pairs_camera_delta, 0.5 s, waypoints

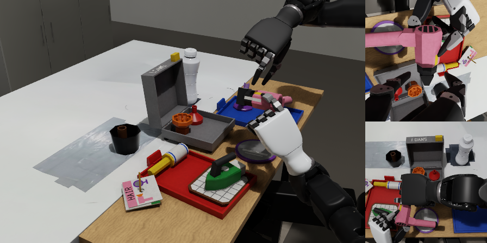R 179 -92 918, -34 88 31, -56 7 -83, 51, tips 22 60 204, 18 130 203, 3 68 134, -20 76 137, -43 84 138. L 192 -46 910, -26 -73 64, -37 -54 -76, 41, tips 5 81 186, 9 144 182, 20 97 133, 42 104 129, 65 111 125. Camera 578, 1 -88 -48

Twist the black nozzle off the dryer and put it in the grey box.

R: position x=-15 y=+34 z=+14 rotation rx=+0.0 ry=+0.8 rz=-0.2 grip=+6 thumb thumb_x=+0 thumb_y=+0 thumb_z=+0 index index_x=+0 index_y=+0 index_z=+0 middle middle_x=+0 middle_y=+0 middle_z=+0 | L: position x=+3 y=-2 z=+0 rotation rx=+0.7 ry=+0.9 rz=+0.1 grip=-10 thumb thumb_x=+0 thumb_y=-1 thumb_z=+0 index index_x=+0 index_y=+1 index_z=+0
